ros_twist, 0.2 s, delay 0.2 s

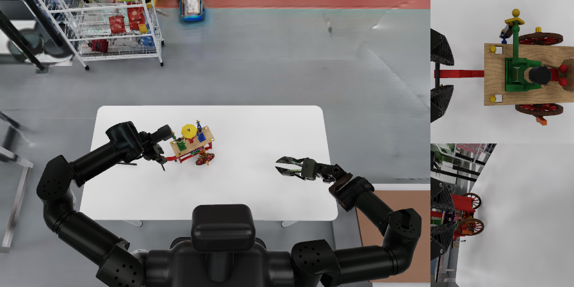R 412 -253 152, 29 82 -49, -96 25 -15, 17. L 452 252 135, 12 -23 -97, -89 -45 0, 28. Camera 29 1 1346, 37 1 -93, 1 -100 -1

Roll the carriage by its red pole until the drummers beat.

right_twist: {linear: {x: 0.000, y: 0.000, z: 0.000}, angular: {x: 0.00, y: 0.00, z: 0.00}}
right_gripper: {position: 0.017}
left_twist: {linear: {x: 0.013, y: -0.020, z: -0.074}, angular: {x: -0.01, y: 0.00, z: 0.04}}
left_gripper: {position: 0.027}
